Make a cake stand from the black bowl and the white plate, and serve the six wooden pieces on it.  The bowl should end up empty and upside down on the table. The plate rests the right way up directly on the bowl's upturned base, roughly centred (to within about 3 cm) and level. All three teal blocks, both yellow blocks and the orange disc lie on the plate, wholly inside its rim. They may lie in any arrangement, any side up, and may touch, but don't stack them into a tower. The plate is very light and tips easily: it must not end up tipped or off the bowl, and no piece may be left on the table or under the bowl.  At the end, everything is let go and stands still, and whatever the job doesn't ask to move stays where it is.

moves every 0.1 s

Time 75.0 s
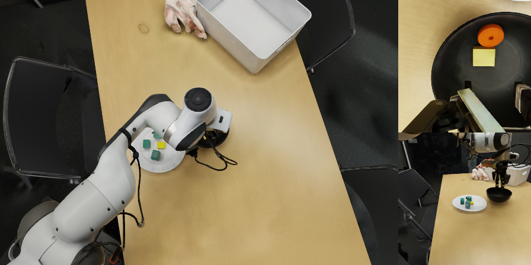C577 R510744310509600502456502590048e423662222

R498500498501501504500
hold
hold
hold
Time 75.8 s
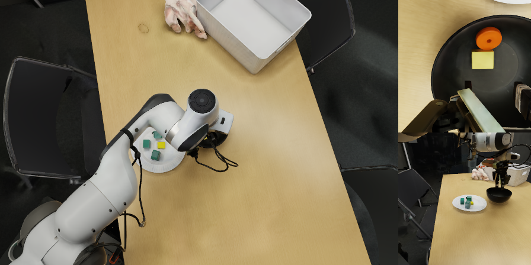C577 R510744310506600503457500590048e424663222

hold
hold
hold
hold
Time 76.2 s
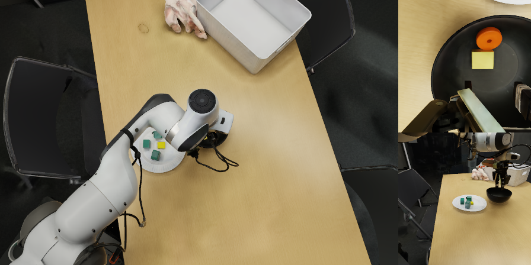C577 R510744310506600503456500590048e424663222

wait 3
R500515500500499499500
R499529500500497499500
R500530500
R501534500
R502532500501498499500
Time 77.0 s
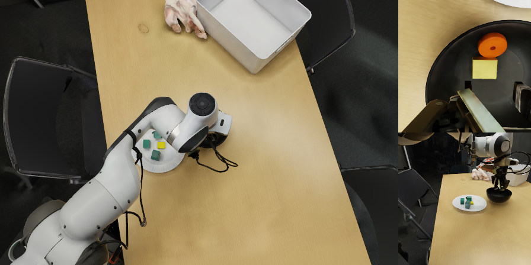C577 R509752310505600502454500589048e424665223

R502529500
R502525500501498499500
R501521500
R501517501
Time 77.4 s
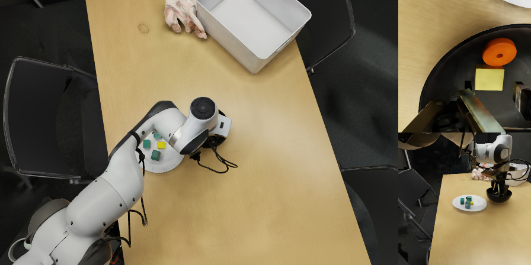C577 R509759310505600502453500588048e425667223

R501514501
R501512501
R501512500
R501512500
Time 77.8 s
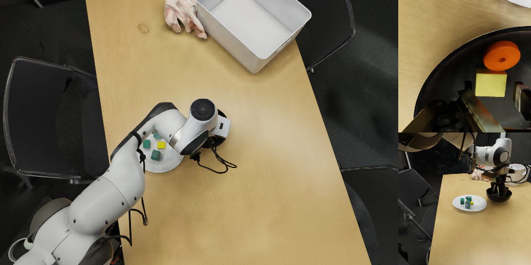C577 R509762310505600502452500588048e425669224

R501511500
R501508500
R501506501
R501504501
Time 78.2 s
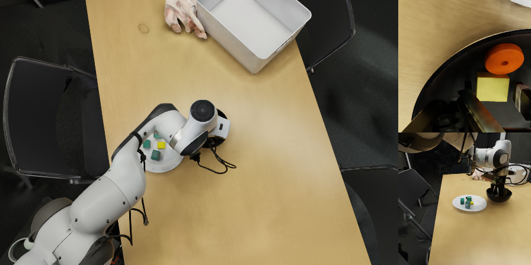C577 R509764310505600502452500588048e425669224

R502503501
R502502501
R502502501
R501502500
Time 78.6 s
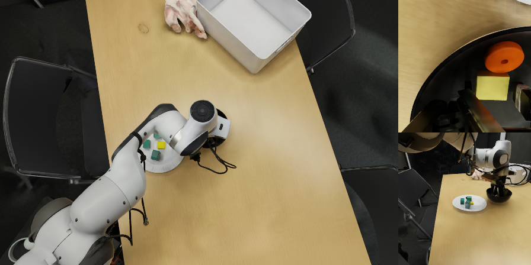C577 R510764310505600503452500588048e426669224

R500502499
hold
hold
R499498499
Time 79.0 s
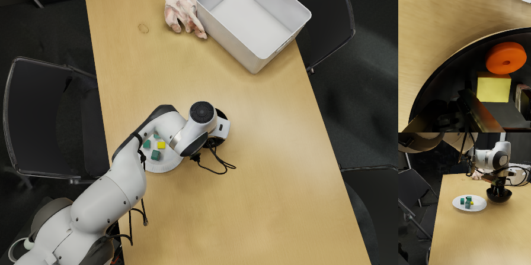C577 R510765310506600503452500588048e426669224

R499497499
R499497499
R499497499
R499497499
R499498499
R499499499
hold
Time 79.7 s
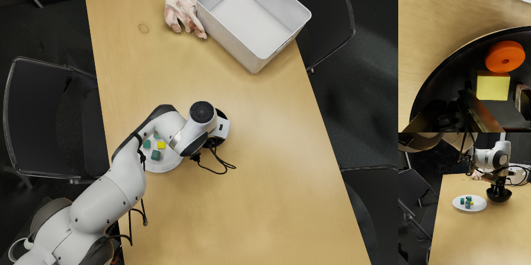C577 R510765310506600504452500588048e425669224

hold
hold
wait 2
R500499499500500500460
R500499499500500500460
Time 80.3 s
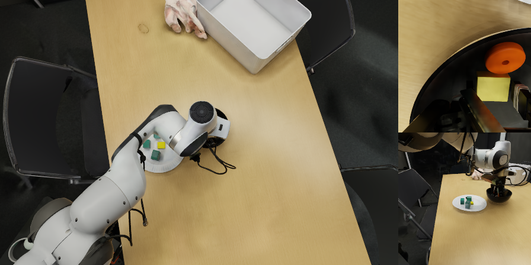C577 R509765310506600503452500588040e425669224

R500499499500500500460
R500499500500500500465
R500499500500500500469
R500500500500500500469
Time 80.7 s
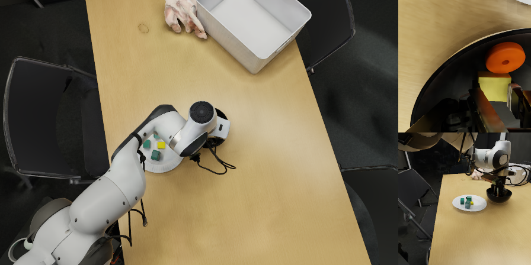C577 R509764310506600504452500588032e425668223

R500485500500500500469
R500471500
R498450499
R496434498498500502490
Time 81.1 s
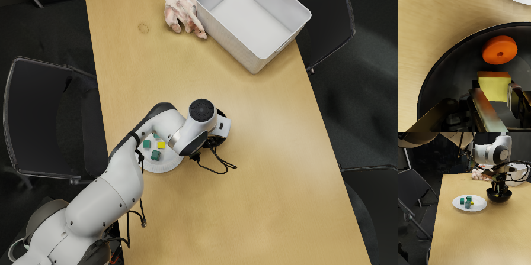C577 R509757310506600504452499588032e424665222

R482442496498500502490
R470456496
R462473496498500502490
R453490492497500502490
